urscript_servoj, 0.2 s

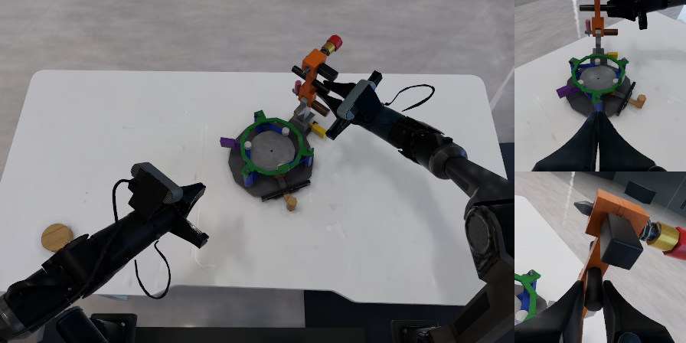R joints 7 109 -61 -61 -43 22, 472 -116 184, 67 70 -25, 74 -61 30, 15. L joints -43 53 -34 16 17 -18, 231 116 237, 67 -52 -53, -61 -79 0, 0. Camera 2 1 852, 40 2 -92, 2 -100 -1
servoj([0.1153, 1.9068, -1.0653, -1.0600, -0.7588, 0.3847]) # right
rq_move(217) # right
servoj([-0.7582, 0.9266, -0.5856, 0.2811, 0.2915, -0.3092]) # left
rq_move(255) # left

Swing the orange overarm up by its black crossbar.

servoj([0.1026, 1.9168, -1.0852, -1.0794, -0.7595, 0.4038]) # right
rq_move(224) # right
